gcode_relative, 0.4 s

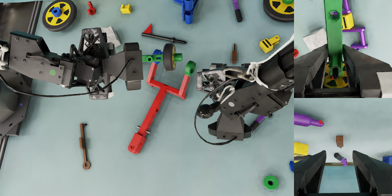R 83 -200 46, 69 -2 -72, 5 100 1, 32. L 76 81 127, 56 1 -83, -83 0 -56, 16. Camera -244 -205 707, 34 29 -89, 10 -96 -27

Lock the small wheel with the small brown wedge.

T1 G91 G1 X7.2 Y0.2 Z-6.9 A0.1 B-0.5 C-0.1 S30.9
T2 G91 G1 X0.0 Y0.0 Z0.0 A0.0 B0.0 C0.0 S0.0
